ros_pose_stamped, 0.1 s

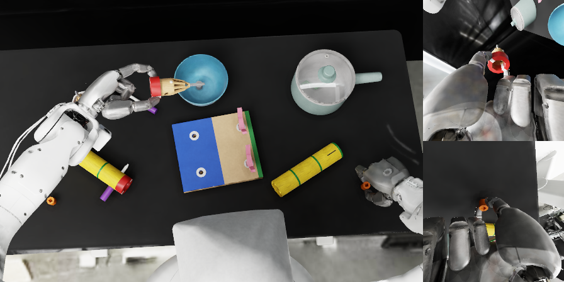R 299 -402 22, 0 -1 -100, -100 -4 0, 16, tips -51 -80 195, -48 -103 194, -30 -76 98, -10 -80 92, 9 -86 81. L 522 114 298, -3 -95 -31, 98 2 -17, 45, tips -49 70 195, -50 126 196, -25 80 96, -5 82 91, 13 87 82. Camera 124 27 1283, 26 -3 -96, -11 -99 0
right_pose: {position: {x: 0.2987, y: -0.4016, z: 0.0220}, orientation: {x: 0.720, y: -0.694, z: 0.003, w: 0.001}}
right_gripper: {position: 0.0157}
right_thumb: {thumb_x: -0.0512, thumb_y: -0.0799, thumb_z: 0.1950}
right_index: {index_x: -0.0485, index_y: -0.1033, index_z: 0.1944}
right_middle: {middle_x: -0.0301, middle_y: -0.0761, middle_z: 0.0982}
right_ring: {ring_x: -0.0099, ring_y: -0.0800, ring_z: 0.0916}
right_little: {little_x: 0.0091, little_y: -0.0861, little_z: 0.0810}
left_pose: {position: {x: 0.5217, y: 0.1136, z: 0.2981}, orientation: {x: 0.528, y: 0.612, z: -0.460, w: 0.368}}
left_gripper: {position: 0.0452}
left_thumb: {thumb_x: -0.0489, thumb_y: 0.0697, thumb_z: 0.1951}
left_index: {index_x: -0.0496, index_y: 0.1261, index_z: 0.1960}
left_middle: {middle_x: -0.0249, middle_y: 0.0800, middle_z: 0.0965}
left_ring: {ring_x: -0.0050, ring_y: 0.0818, ring_z: 0.0915}
left_little: {little_x: 0.0134, little_y: 0.0871, little_z: 0.0815}

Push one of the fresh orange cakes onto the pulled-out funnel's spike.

right_pose: {position: {x: 0.2997, y: -0.4015, z: 0.0360}, orientation: {x: 0.720, y: -0.694, z: 0.003, w: 0.001}}
right_gripper: {position: 0.0082}
left_pose: {position: {x: 0.5218, y: 0.1135, z: 0.2982}, orientation: {x: 0.527, y: 0.612, z: -0.459, w: 0.369}}
left_gripper: {position: 0.0368}
left_thumb: {thumb_x: -0.0487, thumb_y: 0.0697, thumb_z: 0.1951}
left_middle: {middle_x: -0.0248, middle_y: 0.0799, middle_z: 0.0965}
